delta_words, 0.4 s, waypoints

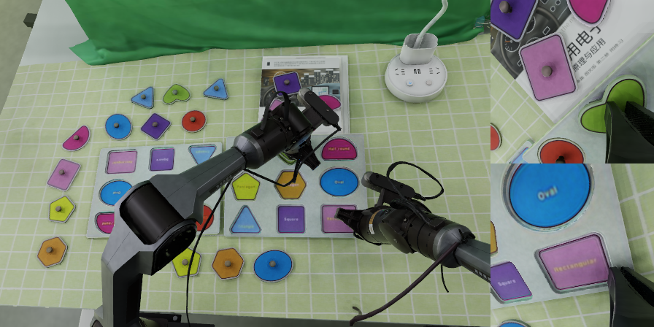R 138 815 217, -15 96 25, 91 23 -35, 5. L 7 767 390, 2 94 33, 64 25 -73, 12. Camera 837, -11 90 41, 99 12 0

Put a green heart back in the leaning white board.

R right 3 down 8 near 4 tipnear 1 tipright 1 close 1 L left 1 down 10 away 2 tipnear 1 tipleft 1 close 5
